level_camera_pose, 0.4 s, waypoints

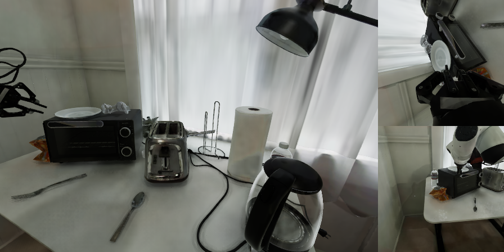R -567 154 582, 52 57 64, -35 82 -45, 18. Camera 416, 1 34 94, 100 -2 0
R358538395552557564465582455018

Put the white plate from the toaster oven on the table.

R361545400550557565465582455018
